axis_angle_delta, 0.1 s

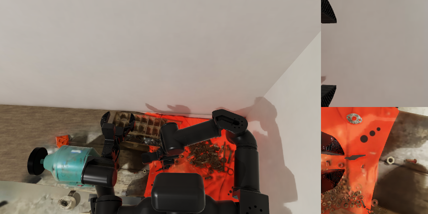R 264 23 63, -4 10 -99, 99 16 -3, 26. L 481 228 299, 96 -14 -25, -14 -99 1, 105. Camera 16 56 1249, 45 -2 -89, -5 -100 0

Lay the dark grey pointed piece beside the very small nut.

right position: -0.3 0.5 -0.2; rotation: 0.35 -0.70 0.62 0.5; gripper: 2.7
